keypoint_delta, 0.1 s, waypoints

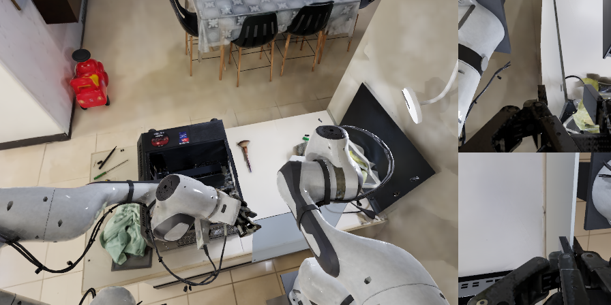R 242 799 279, 3 98 -21, 22 -21 -95, 5. L 82 797 244, 66 75 0, -23 21 95, 40. Camera 1041, 0 85 53, 100 0 0

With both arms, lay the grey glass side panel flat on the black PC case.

R500500500501498496499500505 L508509500502498496500500505
